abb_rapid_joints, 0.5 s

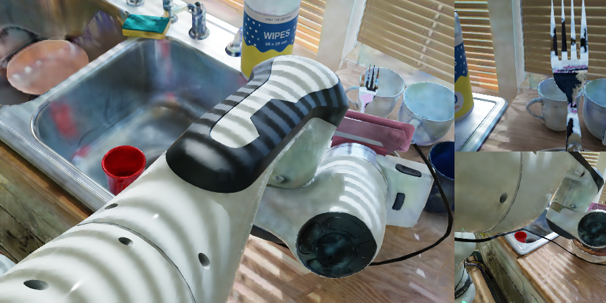R joints 58 -42 -81 -138 45 173 -53, 565 -234 338, 81 28 -52, 32 -95 -1, 14. Camera 62 -380 900, 51 39 -77, 61 -79 0
MoveAbsJ [58.2,-41.7,-81.3,-138.4,44.5,173.5,-52.9], vmax, fine, tool0;
g_MoveTo 13.6;

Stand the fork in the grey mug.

MoveAbsJ [57.9,-40.4,-81.3,-138.4,44.5,173.1,-52.1], vmax, fine, tool0;
g_MoveTo 0.0;
